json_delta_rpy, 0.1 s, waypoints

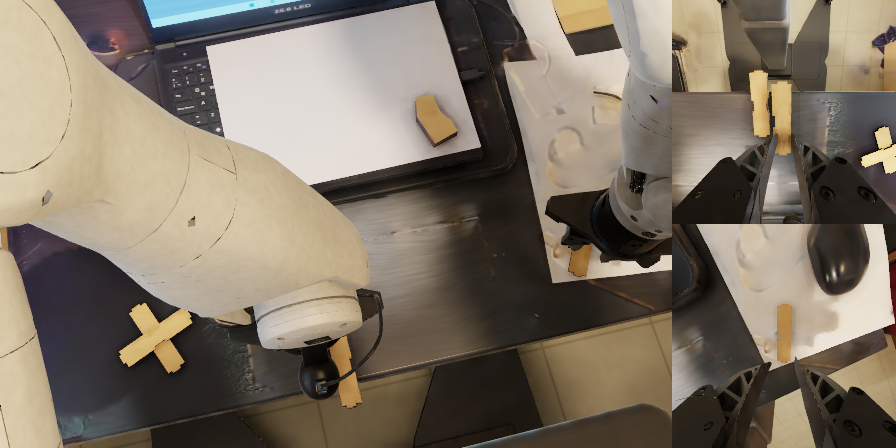R 258 -289 49, 0 0 -100, -50 -87 0, 35. L 236 37 42, 0 1 -100, 1 100 1, 20. Camera 102 39 817, 31 -7 -95, -23 -97 0

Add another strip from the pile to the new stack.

{"right": {"position": {"x": 2.0, "y": -1.4, "z": -14.4}, "rotation": {"roll": -0.1, "pitch": -0.1, "yaw": -0.4}, "grip": 0.44}, "left": {"position": {"x": -7.1, "y": -12.9, "z": -3.8}, "rotation": {"roll": -0.1, "pitch": 0.0, "yaw": 0.1}, "grip": 0.16}}
